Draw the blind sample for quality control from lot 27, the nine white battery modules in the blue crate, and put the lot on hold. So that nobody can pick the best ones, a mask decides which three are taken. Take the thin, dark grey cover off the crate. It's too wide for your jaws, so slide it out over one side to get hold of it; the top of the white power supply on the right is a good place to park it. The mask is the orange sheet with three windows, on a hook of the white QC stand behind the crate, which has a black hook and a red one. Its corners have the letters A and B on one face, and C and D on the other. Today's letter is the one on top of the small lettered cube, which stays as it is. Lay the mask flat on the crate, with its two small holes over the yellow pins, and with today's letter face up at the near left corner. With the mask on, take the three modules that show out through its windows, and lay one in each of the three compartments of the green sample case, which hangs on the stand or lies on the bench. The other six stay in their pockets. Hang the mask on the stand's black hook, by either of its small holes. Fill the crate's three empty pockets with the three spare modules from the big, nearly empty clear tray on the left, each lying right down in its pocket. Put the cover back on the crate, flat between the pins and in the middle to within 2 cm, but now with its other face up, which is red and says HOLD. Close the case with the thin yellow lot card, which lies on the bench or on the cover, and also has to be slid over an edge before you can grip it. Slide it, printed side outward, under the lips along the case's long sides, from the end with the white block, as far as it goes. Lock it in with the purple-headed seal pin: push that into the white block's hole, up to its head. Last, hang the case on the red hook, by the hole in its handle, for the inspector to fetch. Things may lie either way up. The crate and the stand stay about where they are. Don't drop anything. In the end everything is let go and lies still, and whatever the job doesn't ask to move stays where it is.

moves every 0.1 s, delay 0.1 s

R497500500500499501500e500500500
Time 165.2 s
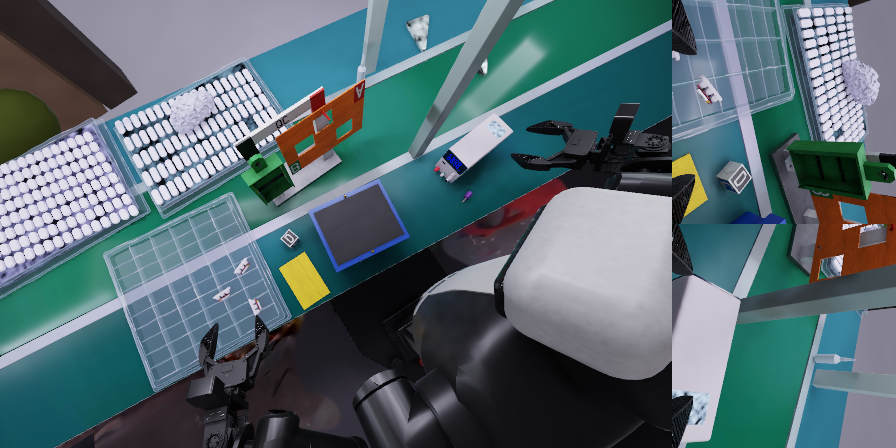C579 R627674346432556546557502582093e657656235 L440673228482557580598502521092e530656155

R488502499499498503500e502500502
R476504498498495507500e504499504
R465506496496492510500e506499506
R456508493494491512500e508498508
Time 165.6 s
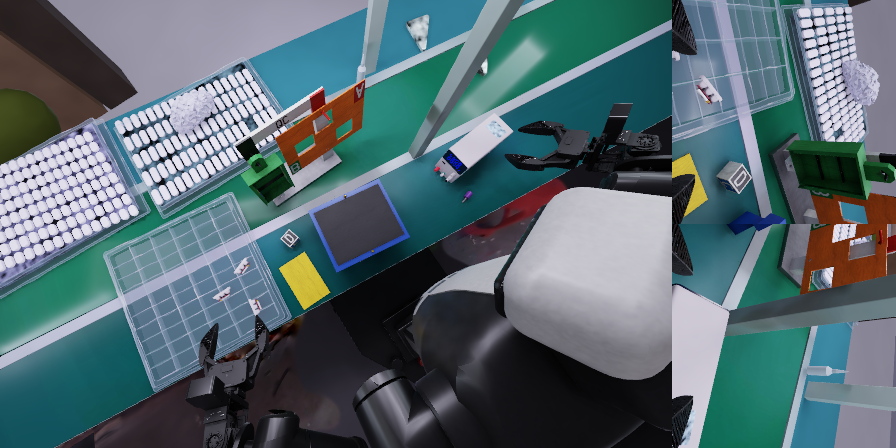C579 R620674345426552542553508584093e657655236 L440673228482557580598502521092e530656155

R448508488493490515500e508498509
R444508482491489517500e509497509
R442509478488488518500e510497511
R441508473485489519500e511496513
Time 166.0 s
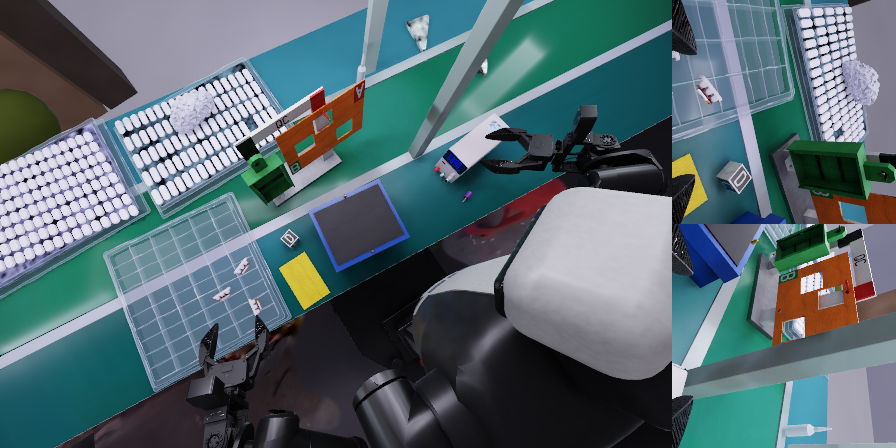C579 R599676340411537526537527589093e661655240 L440673228482557580598502521092e530656155

R443509469482490519500e511496512
R448510464479491518500e511495511
R454511463477493517500e511495511
R460514462475494515500e511494511
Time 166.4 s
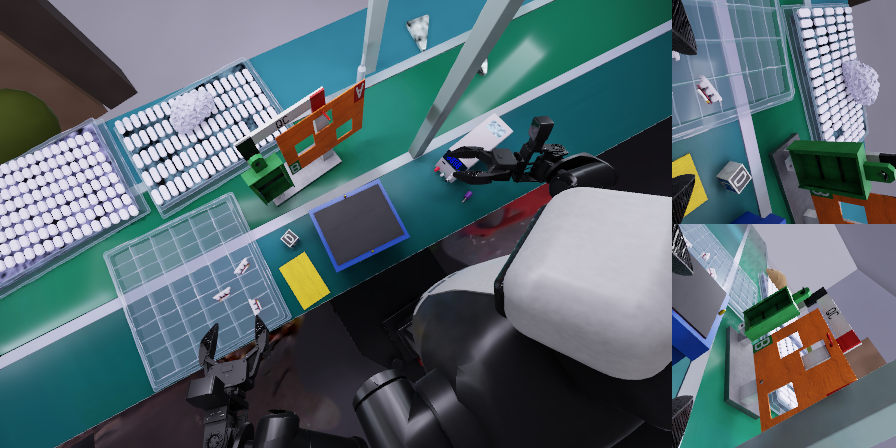C579 R576678328401514507514556581093e665653245 L440673228482557580598502521092e530656155

R466517462473495512500e511494511
R472520463472497509500e510493510
R478523464472499507500e510493509
R484527465472499504500e510493508
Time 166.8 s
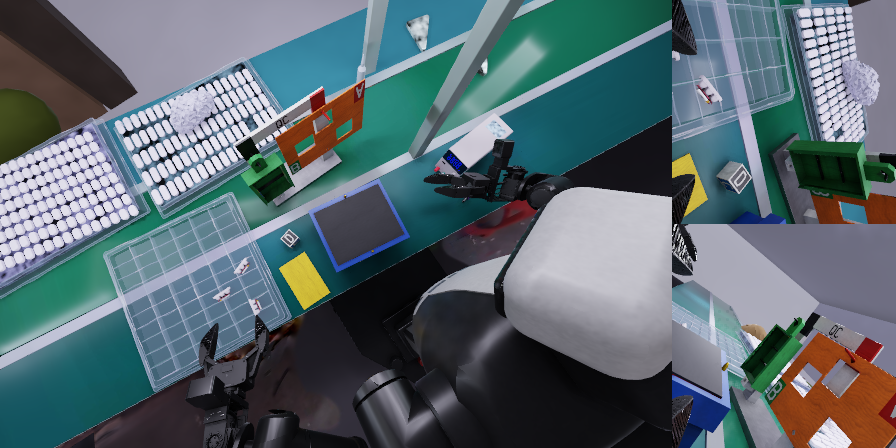C579 R563683314400497501498583555093e669651249 L440673228482557580598502521092e530656155

R490530466472499501500e509493508
R494530469475500499500e508494507
R498529472477501498500e507494506
R500527475480501498500e506495505
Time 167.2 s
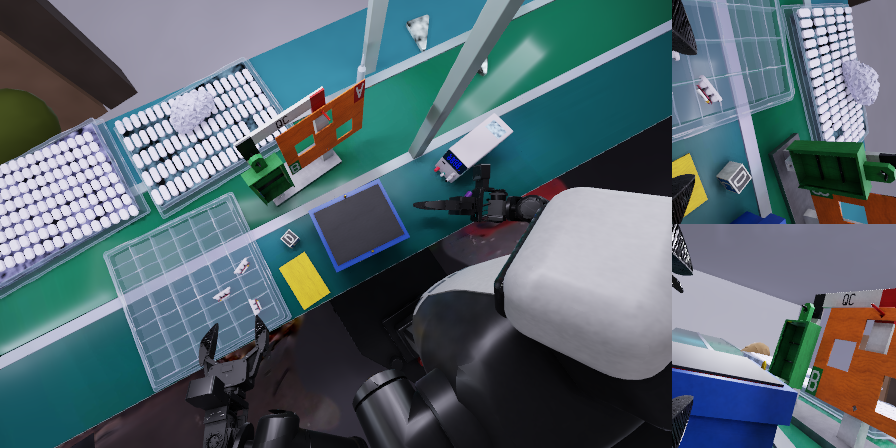C579 R559694303400496503496598521093e672648252 L440673228482557580598502521092e530656155

R502524479484501497500e505496505
R503519484489500497500e504497503
R502512490493500498500e502498502
R501506495497500499500e501499501
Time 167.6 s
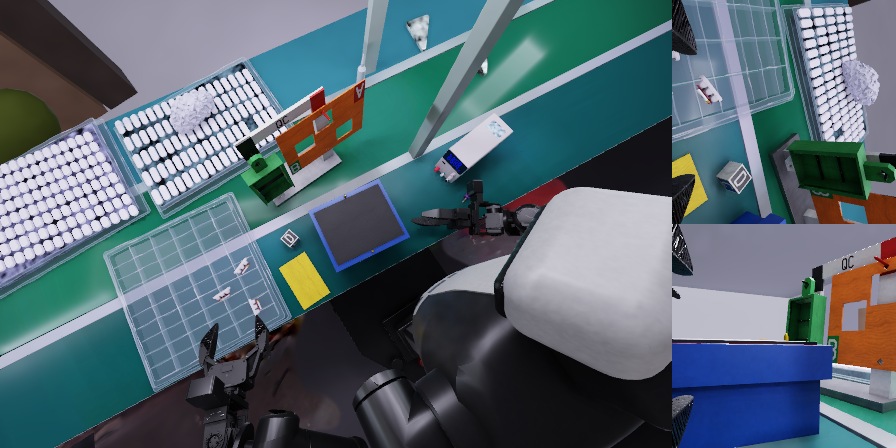C579 R559702296400499505499600501093e674647254 L440673228482557580598502521092e530656155

R501501498
hold
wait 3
L501501504501501500500e498501501
L504502517502506500500e493503503
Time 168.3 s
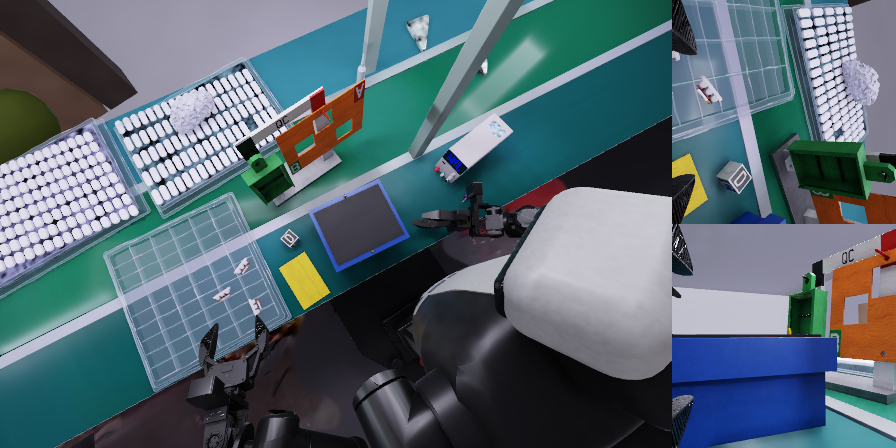C579 R560703295400500505500600500093e674646254 L440673228482557580598502521092e529656155

L509505534504511499500e485506507
L516506549506517499500e477508510
L524508560507522498500e472508514
L531510567507526498500e466508517
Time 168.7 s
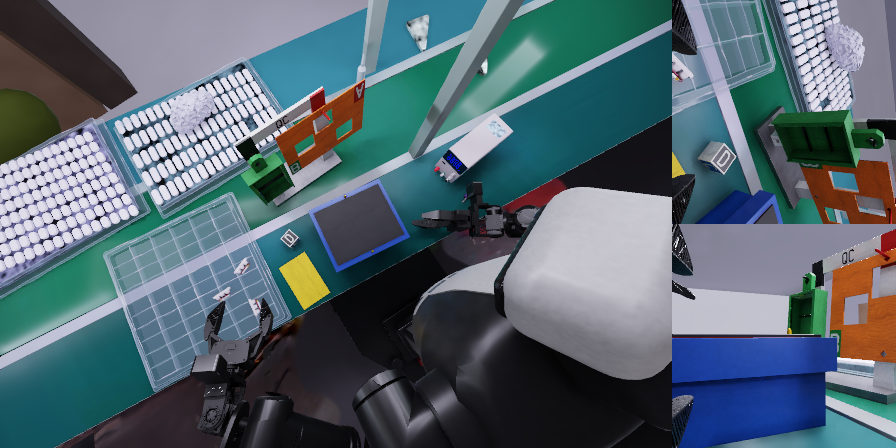C579 R560703295400500505500600500093e674646254 L444675242497552586600500503092e523658158

L539511570506529499500e463507519
L547513567505531500500e462505521
L553516559504532500500e462503522
L556520548502532501500e462500522
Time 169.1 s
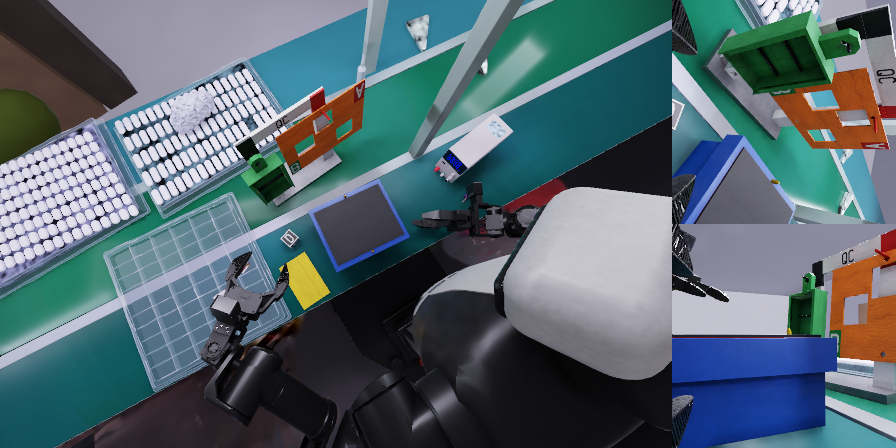C579 R560703295400500505500600500093e674646254 L460679269532545583593502463092e509661166

L555524536499531502500e463497521
L552527524498530502500e464495520
L546529512496528503500e467493519
L538530501495524503500e471492516
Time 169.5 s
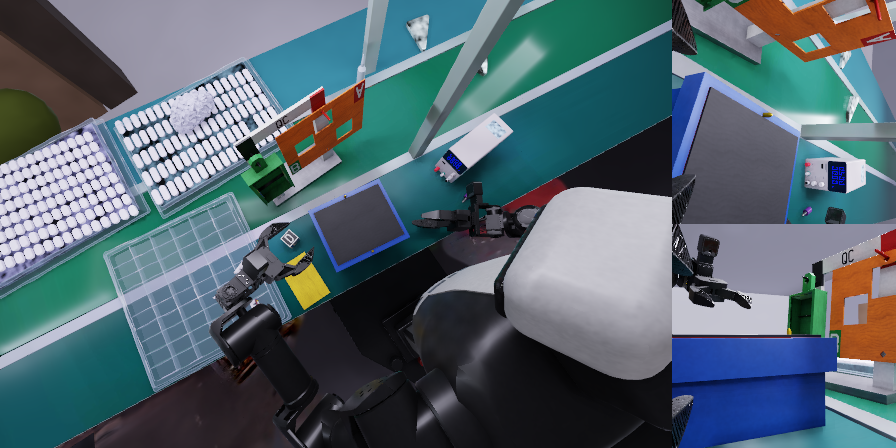C579 R560703295400500505500600500093e674646254 L482688282563546563569504428092e495660174

L529528495495521503500e476492513
L520525491495517502500e480492511
L513519491496512502500e485494507
L507512493497507502500e492496503
